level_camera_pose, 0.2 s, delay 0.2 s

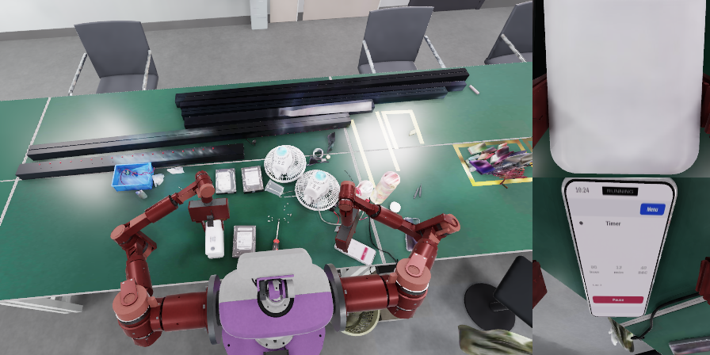R 346 1234 390, 25 96 -13, 46 0 89, 92. L -253 1225 449, 3 94 -34, -100 -1 -9, 73. Camera 1300, -1 87 50, 100 1 0
R586808348525596487546500589092 L437806362503594466400499491073

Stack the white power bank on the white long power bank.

R586816348525596487547500588092 L437812362502594466400499491032
